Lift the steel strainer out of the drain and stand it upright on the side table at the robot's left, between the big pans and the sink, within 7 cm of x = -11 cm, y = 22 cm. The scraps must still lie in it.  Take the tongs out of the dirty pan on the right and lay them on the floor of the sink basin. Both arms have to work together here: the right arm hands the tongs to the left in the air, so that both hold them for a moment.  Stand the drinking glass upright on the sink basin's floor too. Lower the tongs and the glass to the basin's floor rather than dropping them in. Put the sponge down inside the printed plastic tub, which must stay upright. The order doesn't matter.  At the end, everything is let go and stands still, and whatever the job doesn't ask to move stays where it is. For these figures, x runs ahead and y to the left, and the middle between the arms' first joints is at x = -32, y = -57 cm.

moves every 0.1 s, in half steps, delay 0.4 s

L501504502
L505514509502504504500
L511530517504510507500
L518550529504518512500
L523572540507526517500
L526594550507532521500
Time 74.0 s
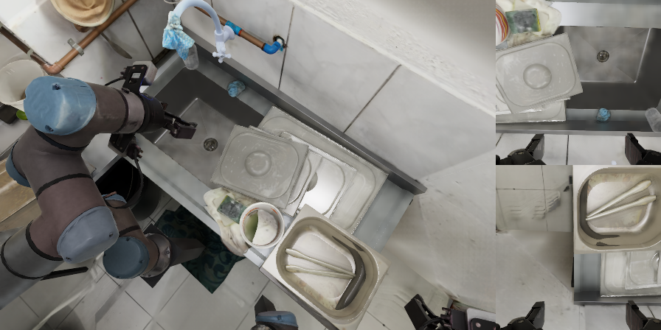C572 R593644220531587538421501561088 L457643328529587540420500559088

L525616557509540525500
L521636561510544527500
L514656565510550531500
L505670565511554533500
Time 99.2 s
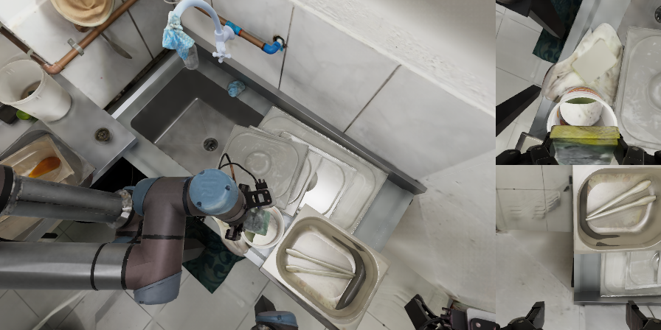C572 R593644220531587538421501561088 L498683268515599495523501597064

hold
hold
hold
hold
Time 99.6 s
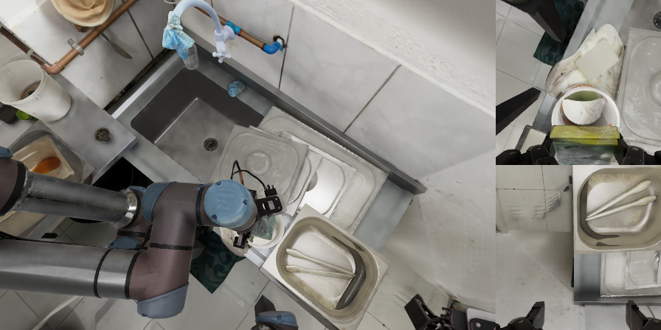C572 R593644220531587538421501561088 L500681266513599497522500598064

hold
L505520502500498504490
L523572501502492517490
L539644502503484535490
L547718503506476554490
L539766504509472563490
L522720504507476553490
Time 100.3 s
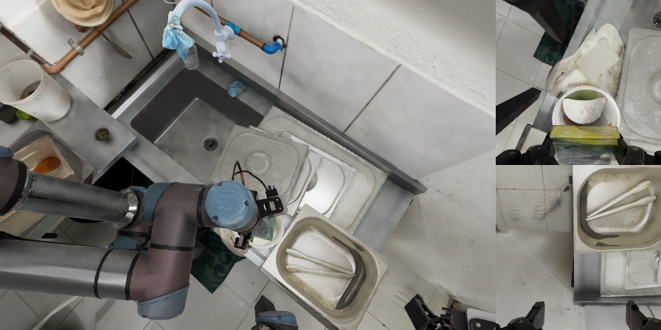C572 R593644220531587538421501561088 L501682266512599497522500598064

L506714506508478550490
L494670506508482541490
L491620505506488528490
L493578504503492519490
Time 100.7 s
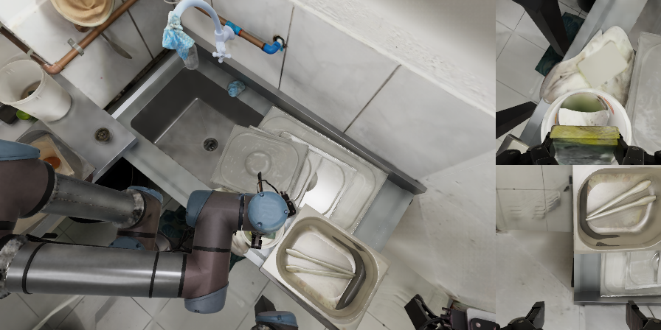C572 R593644220531587538421501561088 L507707266491600499512502599064

L495542503503496510490
L496522502
L498510501
L498506501
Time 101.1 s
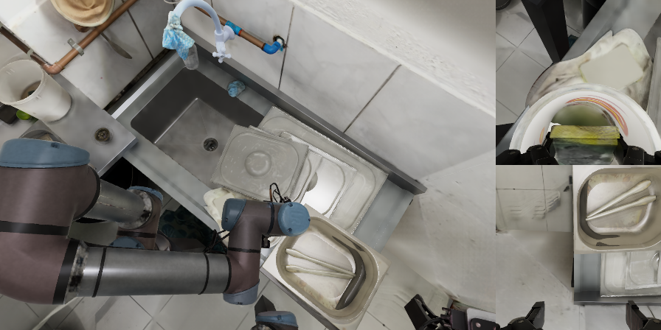C572 R593644220531587538421501561088 L506726267476597501506501600064

hold
hold
hold
hold
